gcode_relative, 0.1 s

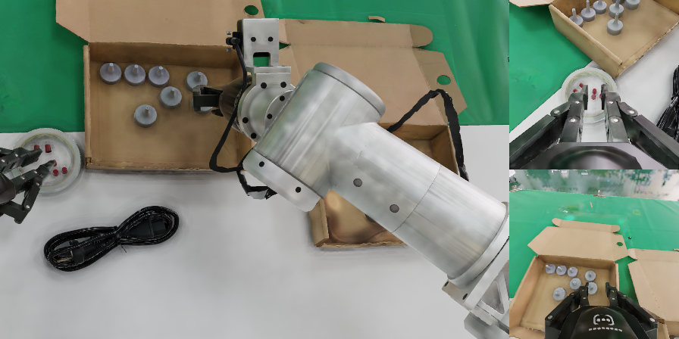R 507 8 67, 50 1 -87, 5 -100 1, 39. L 407 261 55, 49 -51 -70, -72 -70 1, 17. Camera 141 210 865, 28 -28 -92, -11 -96 26

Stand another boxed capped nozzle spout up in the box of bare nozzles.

T1 G91 G1 X-11.2 Y-27.4 Z5.5 A-0.7 B-0.4 C2.4 S39.2
T2 G91 G1 X-5.7 Y6.7 Z12.3 A0.0 B0.0 C0.0 S17.8
